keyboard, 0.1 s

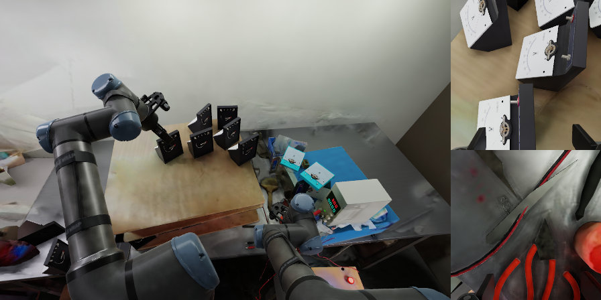R 279 989 364, 0 100 0, 65 0 76, 87. L -230 581 600, 31 91 29, 66 2 -75, 88. Camera 1002, 0 74 67, 100 0 0

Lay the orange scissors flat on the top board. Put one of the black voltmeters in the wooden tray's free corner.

R> d1 s2 q2 L> x40
